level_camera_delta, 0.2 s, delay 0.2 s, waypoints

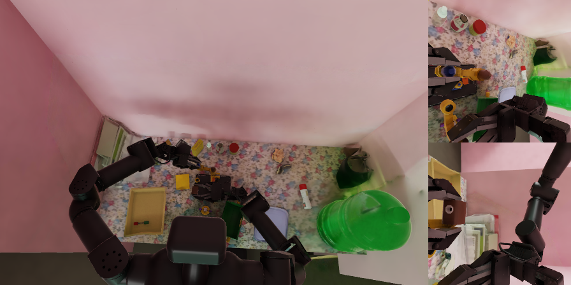R -80 1162 263, -100 2 9, 9 0 100, 44. L -76 1167 392, 76 64 -11, -15 1 -99, 18. Camera 1399, 0 92 40, 100 -1 0

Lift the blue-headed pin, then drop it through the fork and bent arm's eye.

R499500500500500500456 L500500494500501500482
